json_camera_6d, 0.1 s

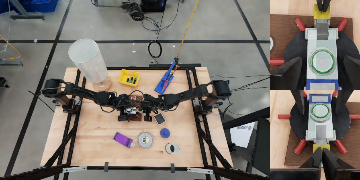R 36 136 885, -64 31 70, 1 -91 41, 0. L -45 139 893, 53 36 77, 0 91 -42, 54. Camera 932, -1 -41 -91
{"right": {"position": [0.036, 0.136, 0.885], "rotation": [-0.764, -0.271, -0.585, 0.011, -0.913, 0.408], "gripper": 0.000}, "left": {"position": [-0.045, 0.139, 0.893], "rotation": [0.847, -0.224, -0.482, -0.001, 0.907, -0.422], "gripper": 0.054}}

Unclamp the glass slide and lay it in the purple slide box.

{"right": {"position": [0.038, 0.138, 0.889], "rotation": [-0.770, -0.267, -0.579, 0.012, -0.914, 0.406], "gripper": 0.000}, "left": {"position": [-0.043, 0.139, 0.894], "rotation": [0.847, -0.225, -0.481, 0.001, 0.906, -0.422], "gripper": 0.030}}
